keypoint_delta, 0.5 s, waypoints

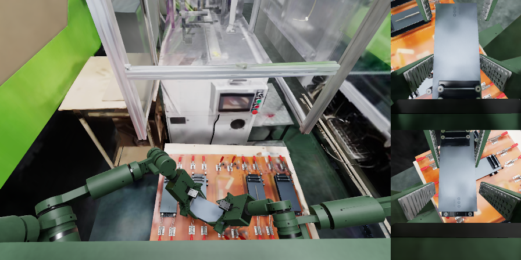R 78 807 249, -44 87 21, 45 1 90, 84. L 21 832 278, 46 86 -22, -44 0 -90, 81. Base. Camera 984, 0 75 66, 100 0 0

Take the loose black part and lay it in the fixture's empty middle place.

R489523506497500496501501504 L500500500518500536482500464 B500500500
